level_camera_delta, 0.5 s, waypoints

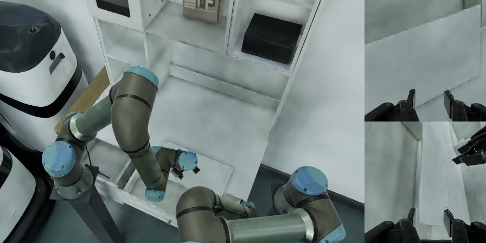R 153 1419 535, -15 47 87, 22 -84 49, 45. L 25 1386 754, 1 88 48, -70 -34 63, 46. Camera 1482, 0 81 58, 100 0 0

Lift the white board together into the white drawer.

R500500500500500500501 L423521446525543542501
